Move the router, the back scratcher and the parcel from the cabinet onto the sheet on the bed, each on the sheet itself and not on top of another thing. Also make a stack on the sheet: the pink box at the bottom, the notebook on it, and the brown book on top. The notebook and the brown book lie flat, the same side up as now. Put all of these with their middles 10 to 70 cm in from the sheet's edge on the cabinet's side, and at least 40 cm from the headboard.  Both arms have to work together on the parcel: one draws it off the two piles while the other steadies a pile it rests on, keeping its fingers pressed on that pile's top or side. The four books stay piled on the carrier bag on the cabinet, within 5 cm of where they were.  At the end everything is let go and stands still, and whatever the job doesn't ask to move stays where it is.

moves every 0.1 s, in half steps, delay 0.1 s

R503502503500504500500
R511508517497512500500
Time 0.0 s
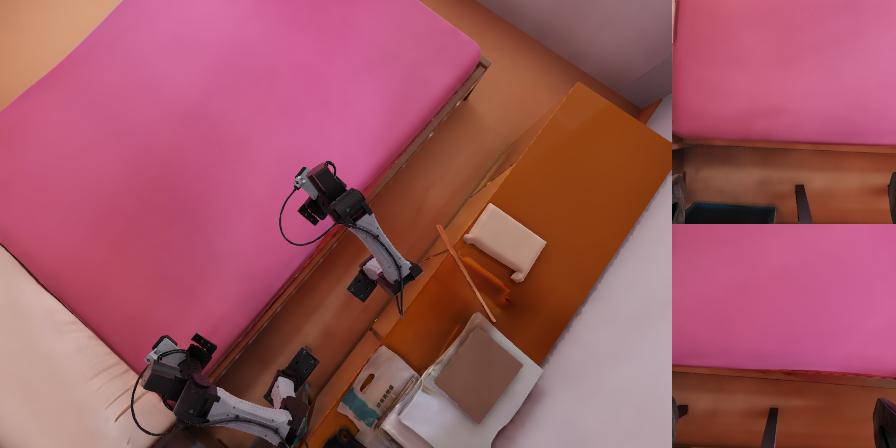C579 R485764322461587530561500580098 L400763214459586529560502580098

R524516535494526499500
R540528558492544499500
R558540577487560497500
R578548589487574497500
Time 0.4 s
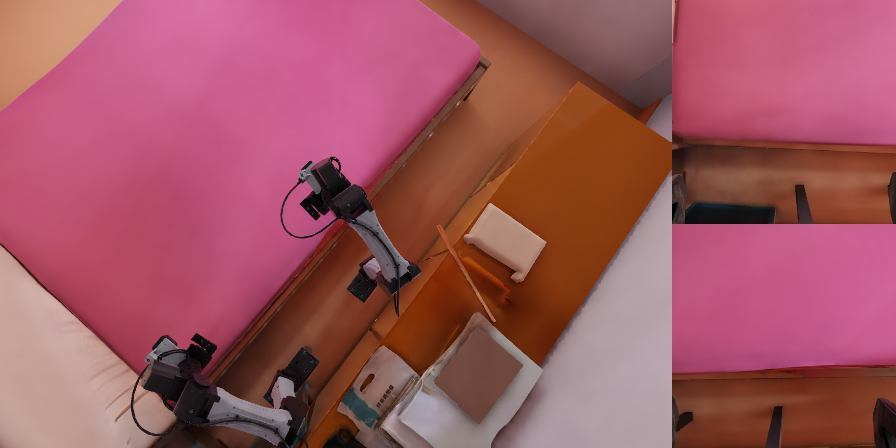C579 R490768329467589532574503568098 L400763214459586529560502580098

R600554596486588499500
R623562598486600499500
R647568597487612500500
R671574585487620500500
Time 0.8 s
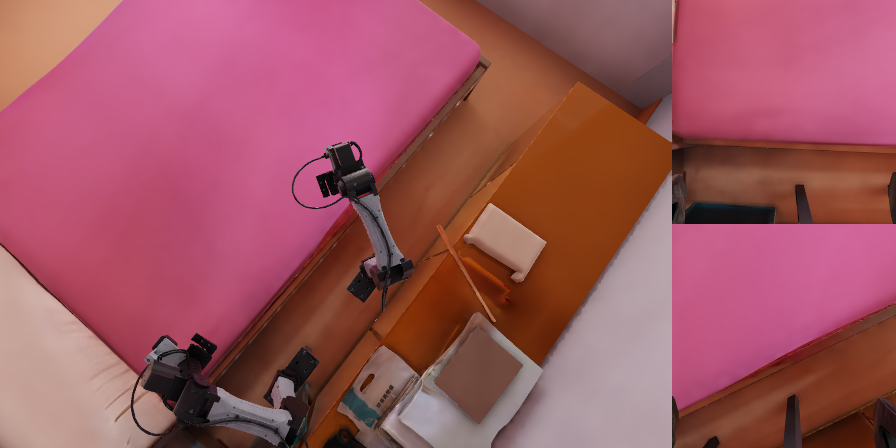C579 R509778344486592536597506524098 L400763214459586529560502580098

R694580568490628500500
R710582547492634499500
R721586520493640498500
R727586489495642497500
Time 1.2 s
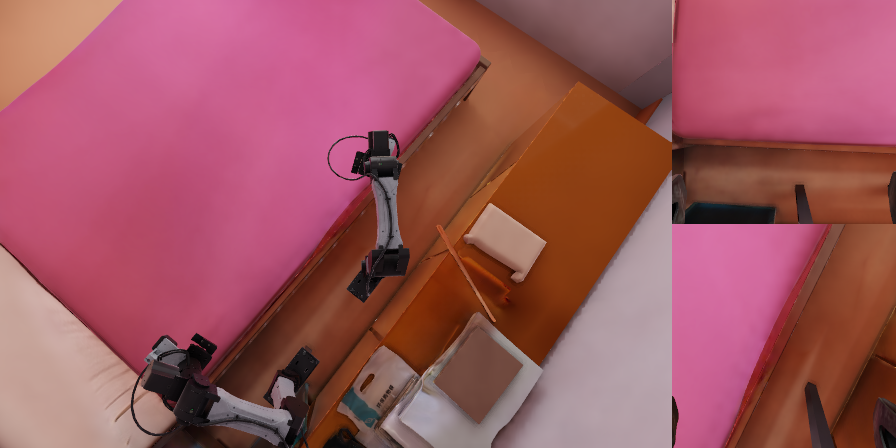C579 R538791352507595531593505464098 L400763214459586529560502580098

R729588457495644494500
R722586426497644490500
R710584399497642487500
R691582373496640485500
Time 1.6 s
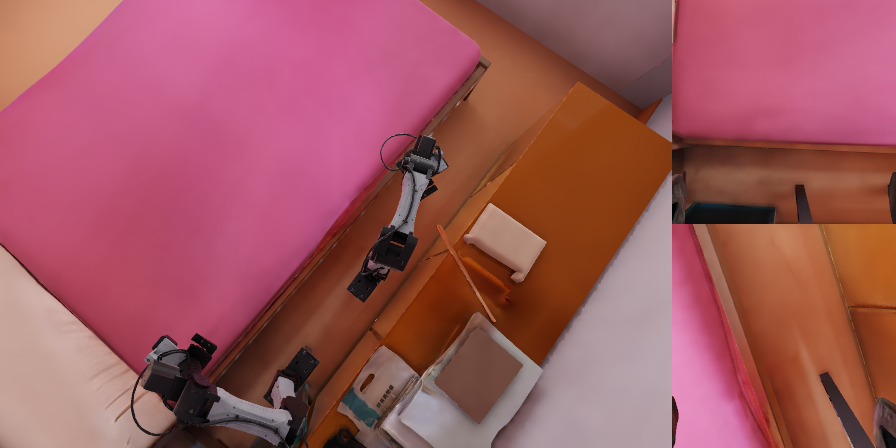C579 R575806344526596512542500409098 L400763214459586529560502580098

R670578354494634484500
R643574340495628481500
R616568332492620481500
R591562334492612481500
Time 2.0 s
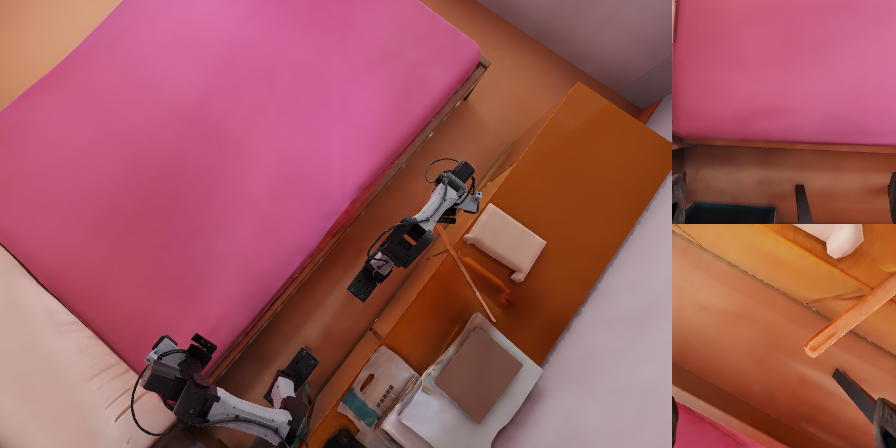C579 R602820320531594488473497404098 L400763214459586529560502580098

R571554341489602480500
R548548351489590483500
R531538368487578485500
R518530389487564487500
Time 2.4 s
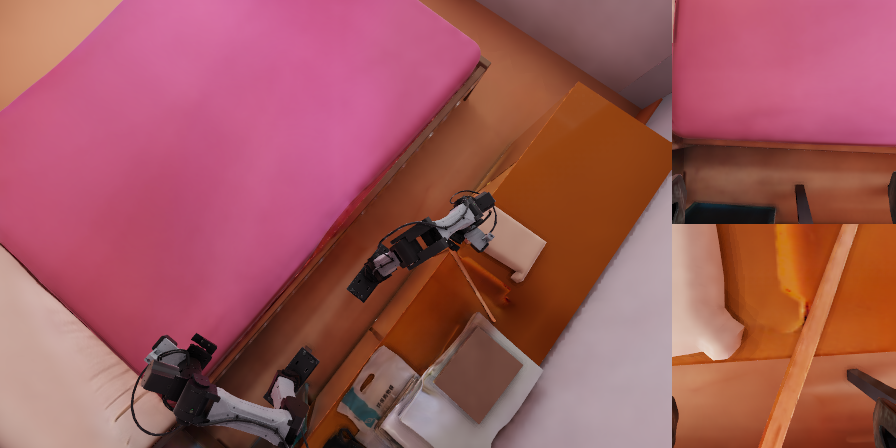C579 R613829296526592470428498431098 L400763214459586529560502580098

R507522414487550490500
R500514440489534493500
R497508461489520496500
R494502474490510500500
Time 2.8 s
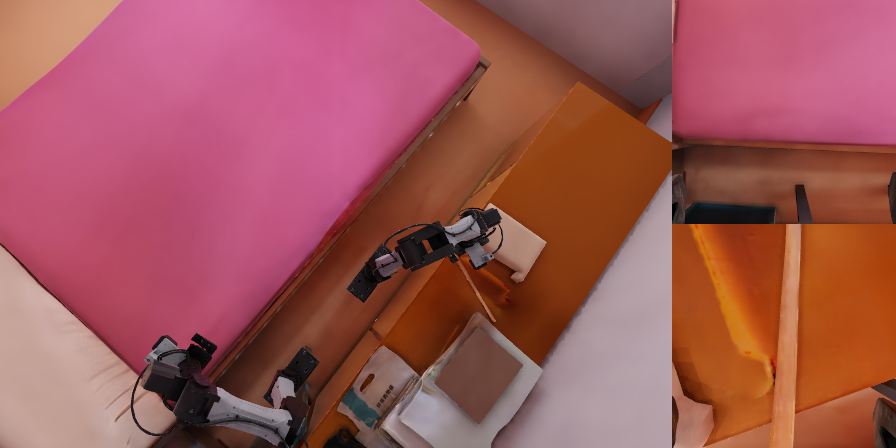C579 R615833284522590463413501451098 L400763214459586529560502580098

R492502481490506500500
R490502482490504503500
R489502480490504503500
R489502480490502503500
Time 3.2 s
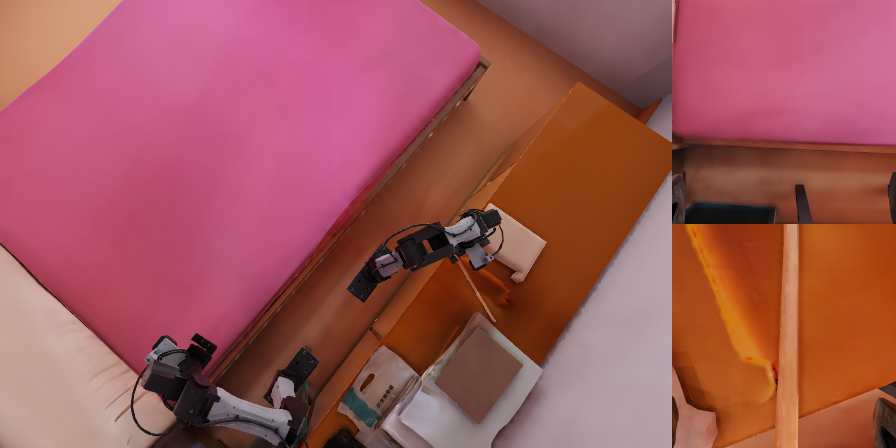C579 R615833284523590462412503453098 L400763214459586529560502580098

R489502483491502505500
R491502486494502505500
R492500491495502504500
R493498495
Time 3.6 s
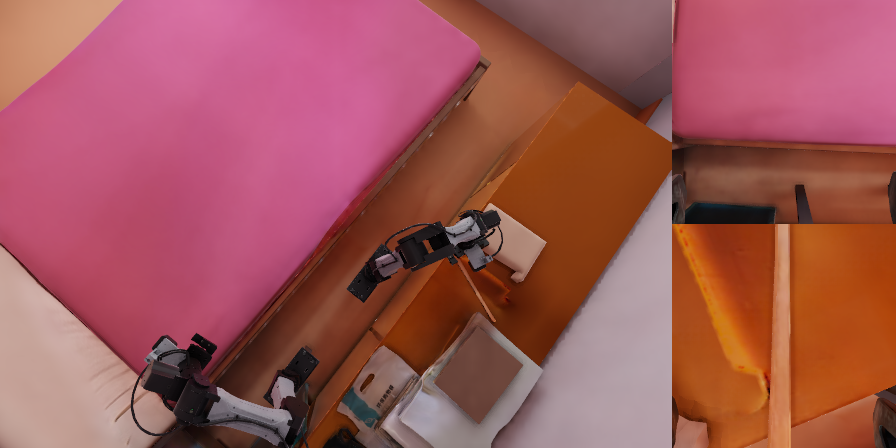C579 R615833282522589459411501453098 L400763214459586529560502580098

R497498500
hold
hold
hold
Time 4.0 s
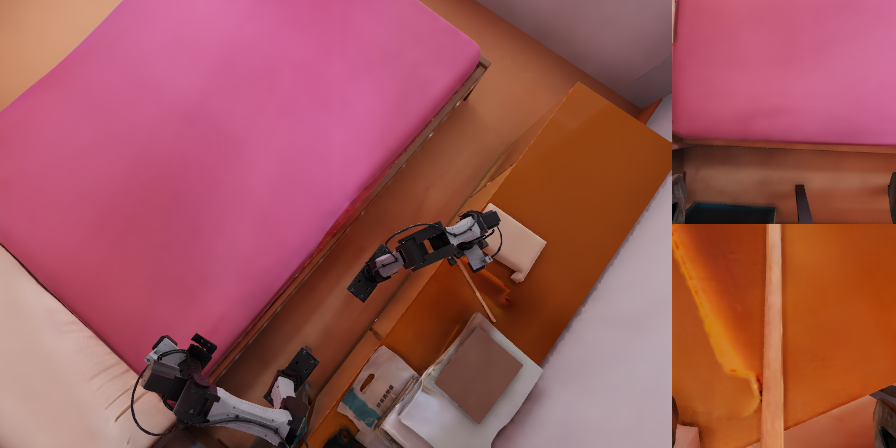C579 R614833281521588458411499454098 L400763214459586529560502580098

hold
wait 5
R504506499500500500460
R506514498500500500460
R508536494500500500468
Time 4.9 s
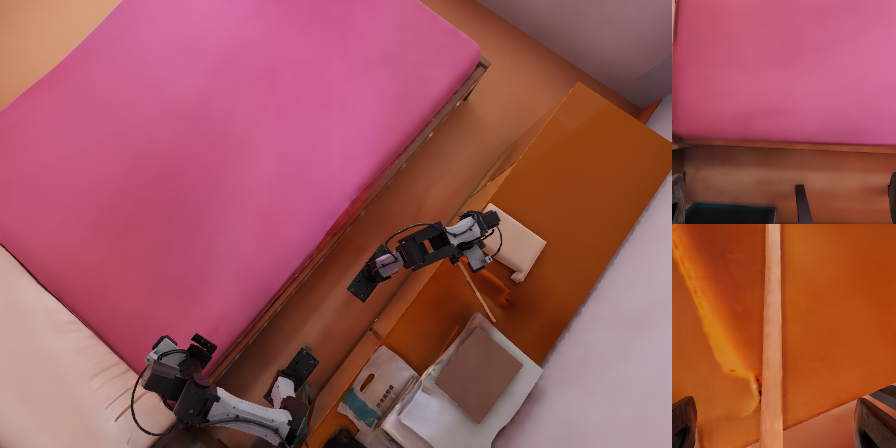C579 R614834281520588458411498454069 L400763214459586529560502580098

R512552490502498499488
R513562484502498499494
R510562484
R514546491
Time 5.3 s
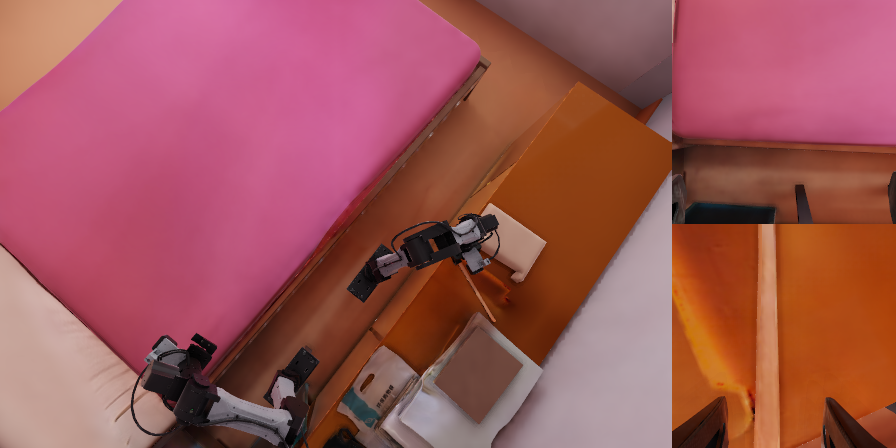C579 R614841279518588457411497455048 L400763214459586529560502580098

R513538497503496495500
R513532497503498495500
R509532495
R505528493
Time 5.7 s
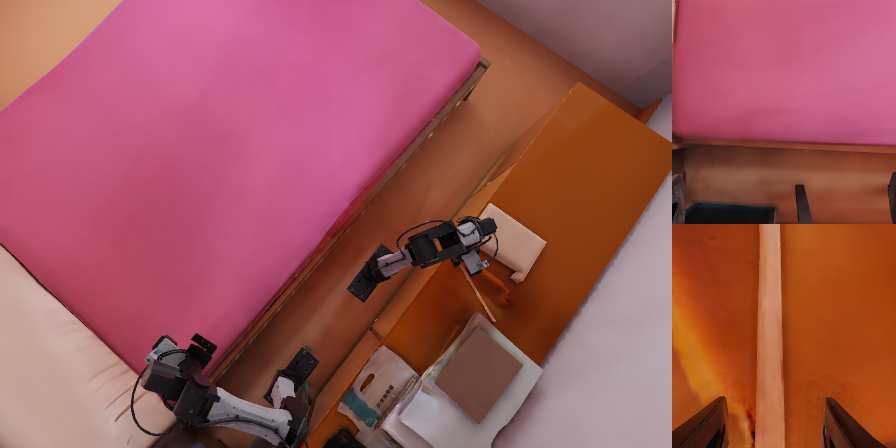C579 R616846278520588458411498455048 L400763214459586529560502580098

R503526495
R503526495
R502524496
R499522496
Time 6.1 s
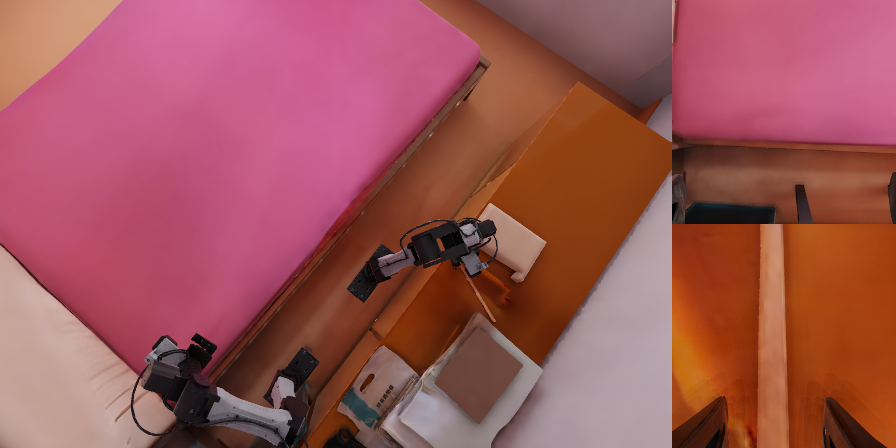C579 R617849278520588458411499455048 L400763214459586529560502580098

R499520496
R499516496
R499512496
R497510497
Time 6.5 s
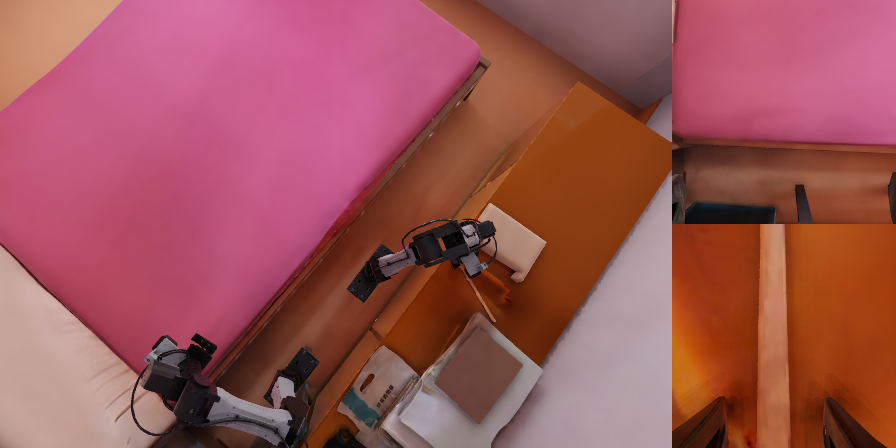C579 R617850277521588458411499455048 L400763214459586529560502580098

R496510498
R496510498
R496510498
R496508498
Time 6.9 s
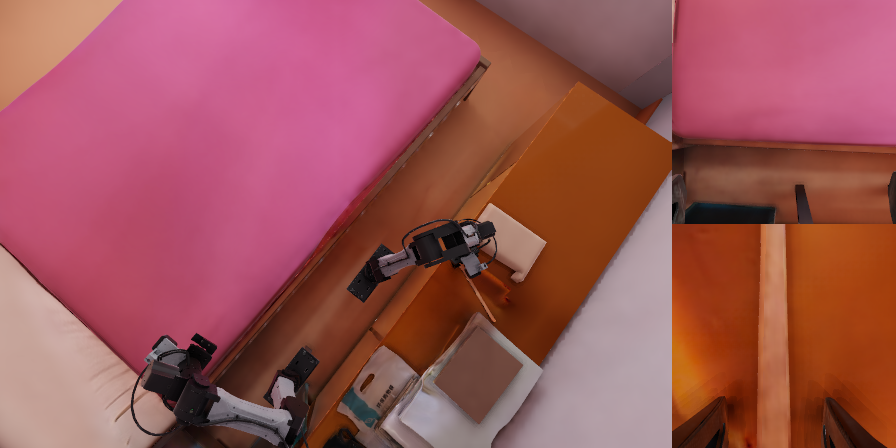C579 R617851277521588458411500455048 L400763214459586529560502580098

R496508498
R494508499
R492508499
R492508499
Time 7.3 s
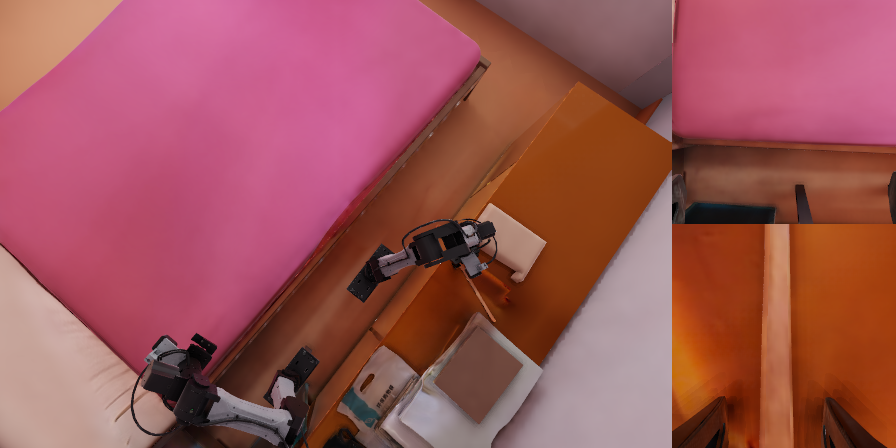C579 R617851277522588458411500454048 L400763214459586529560502580098

R492508499
R493508501
R493508501503500503460
R492508499503500503460
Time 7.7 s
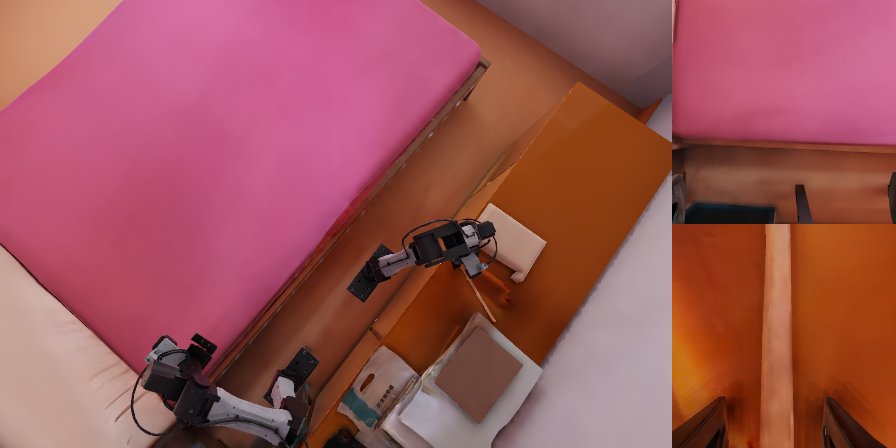C579 R618851277522588457411500454038 L400763214459586529560502580098

R491508502503500503472
R491508502503500503484
R491508502503500503484
R491506502503500503484
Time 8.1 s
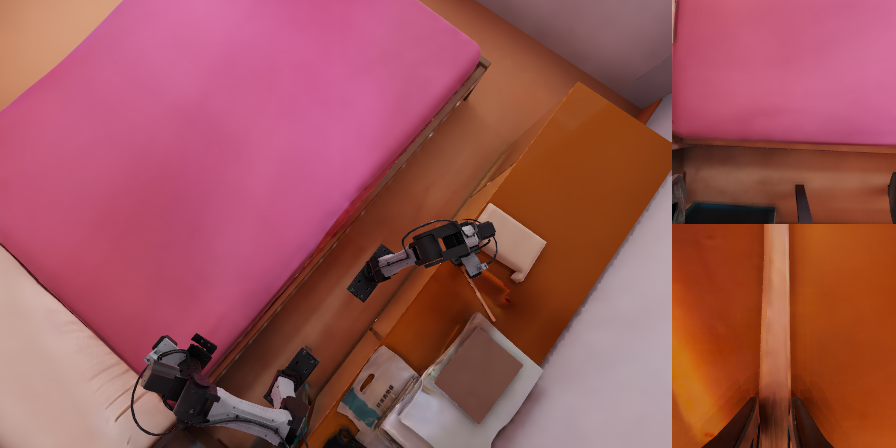C579 R618851277523588457411500454017 L400763214459586529560502580098

R491506502
R491508502
R491508502
R491508502
R491506502
R491506502
R491490505
R491474508
R487438516
R484402521
R487368529501498502490
R493348532
R482352528500494500490
